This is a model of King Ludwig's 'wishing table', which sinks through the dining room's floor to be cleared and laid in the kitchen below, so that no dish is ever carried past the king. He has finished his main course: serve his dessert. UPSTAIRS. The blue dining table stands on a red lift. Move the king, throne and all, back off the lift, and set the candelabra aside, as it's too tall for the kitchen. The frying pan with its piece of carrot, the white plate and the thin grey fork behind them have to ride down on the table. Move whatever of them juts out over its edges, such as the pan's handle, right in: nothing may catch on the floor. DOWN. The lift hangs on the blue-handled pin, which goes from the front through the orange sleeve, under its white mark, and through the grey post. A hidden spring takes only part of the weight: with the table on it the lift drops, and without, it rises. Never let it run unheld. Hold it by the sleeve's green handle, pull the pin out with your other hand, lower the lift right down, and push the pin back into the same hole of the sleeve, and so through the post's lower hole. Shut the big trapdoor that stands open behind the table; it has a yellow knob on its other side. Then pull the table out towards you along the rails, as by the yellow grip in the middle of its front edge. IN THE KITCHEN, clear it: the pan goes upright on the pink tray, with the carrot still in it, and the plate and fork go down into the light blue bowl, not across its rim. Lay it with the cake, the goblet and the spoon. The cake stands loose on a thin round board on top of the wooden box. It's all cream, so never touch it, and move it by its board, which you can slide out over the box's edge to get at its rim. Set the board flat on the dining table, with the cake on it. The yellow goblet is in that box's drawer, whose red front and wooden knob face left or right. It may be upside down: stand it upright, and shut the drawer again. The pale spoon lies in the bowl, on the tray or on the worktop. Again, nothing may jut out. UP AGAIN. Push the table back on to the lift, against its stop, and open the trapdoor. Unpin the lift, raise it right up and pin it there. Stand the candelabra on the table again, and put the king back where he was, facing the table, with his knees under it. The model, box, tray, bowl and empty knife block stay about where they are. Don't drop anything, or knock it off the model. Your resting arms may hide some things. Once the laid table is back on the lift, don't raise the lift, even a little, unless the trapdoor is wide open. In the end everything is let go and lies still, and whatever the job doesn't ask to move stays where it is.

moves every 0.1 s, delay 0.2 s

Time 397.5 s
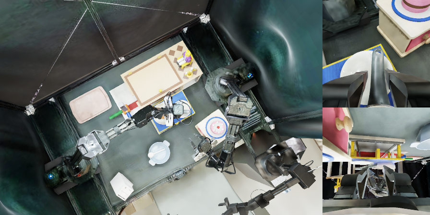C582 R540832261443547567424499436028 L528834294572569506494498600024

L498510499499500502486
L498505500500500501486
L498504500500500501487
L498504501500500501487
L499503500500500501487
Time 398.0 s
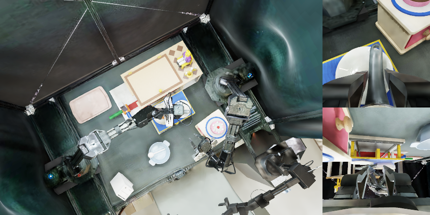C582 R540832261443547567424499436028 L528836293571571505494499600024

L499500500
L499496499
L499491500
L500488499
L501487501
L503486502
L503486502
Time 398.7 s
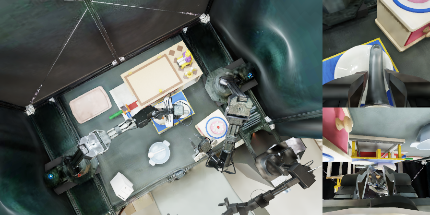C582 R540832261443547567424499436028 L527837293569572504494499600024

L504485501501500497490
L504485502501499497490
L503486502501500497490
L504487502
L503487502
L502489502
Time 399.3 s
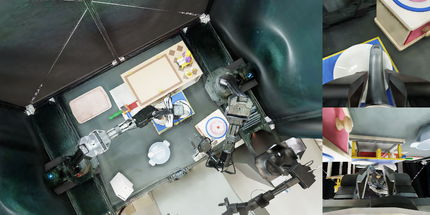C582 R540832261443547567423499436028 L527837292569573504494500600023

L501492501
L501496501
L500498501
L500498501
hold
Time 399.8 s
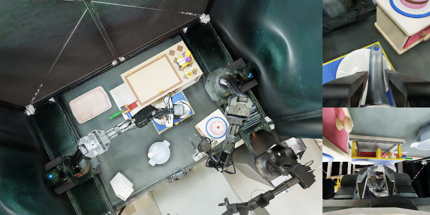C582 R540832261443547567423499436028 L528834292570571504495499600023

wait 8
L497493499
L495485497
L483480492500497500490
L472481486500495501490
L475490487499496501490
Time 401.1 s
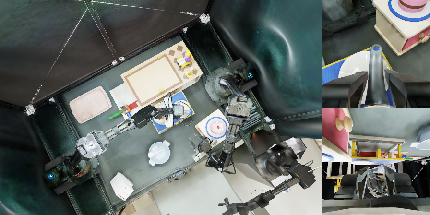C582 R540832261443547567423499436028 L527830292571571505494499600023

L474493484499496501490
L469496482499496502490
L470495482499496502490
L469495481499496502490
L466497480499496502490
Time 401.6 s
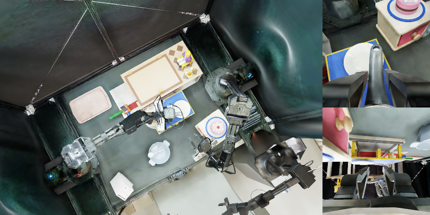C582 R540832261443547567423499436028 L515822288571570510487498599023

L468499483499497503490
L467499485499496503490
L464500487498496503490
L466502489498496503490
L464504494498496503490
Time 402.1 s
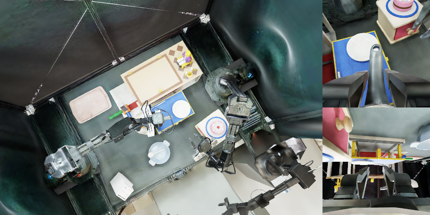C582 R540832261443547567423499436028 L502815282571569515481498598023

L460505498498495503490
L462506501498495503490
L461507502498495504490
L459508503498495504490
L463510504497495504490
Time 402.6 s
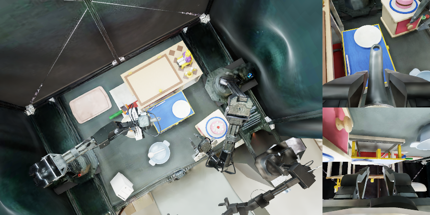C582 R540832261443547567423499436028 L487809280570568519475498597023

L463510506497495504490
L461511506497495504490
L464511506497496503490
L463511507497495503490
L461511507496495503490
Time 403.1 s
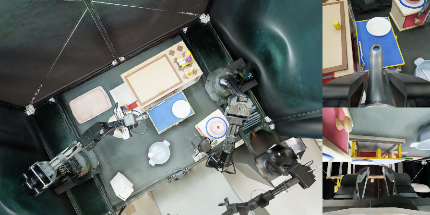C582 R540832261443547567423499436028 L472806282569568525468497595023

L465512506496495504490
L464511507496495504490
L462511506496496503490
L465512506496496503490
L464514508495495503490
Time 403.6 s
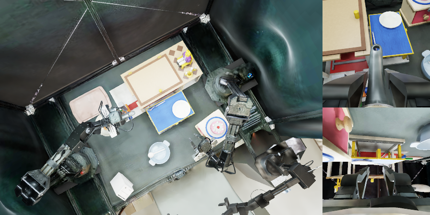C582 R540832261443547567423499436028 L456803285567568530462496592023

L464517509495495503490
L467518508494495503490
L467523511494494502490
L467527513494495502490
L470528513494495501490
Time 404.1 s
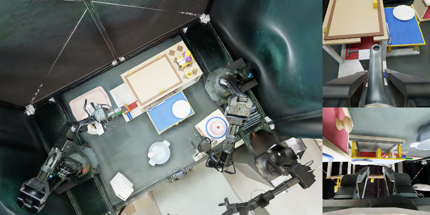C582 R540832261443547567423499436028 L440802289564568536456495589023

L473533515493494501490
L475539517493494501490
L479539516493495501490
L481543516493495500490
L484546517493495500490
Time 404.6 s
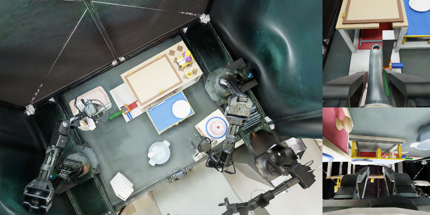C582 R540832261443547567423499436028 L428808296560569541449494586023

L486545515493495500490
L486546515493495500490
L485548516493495500490
L486545514493495500490
L486547513493494499490
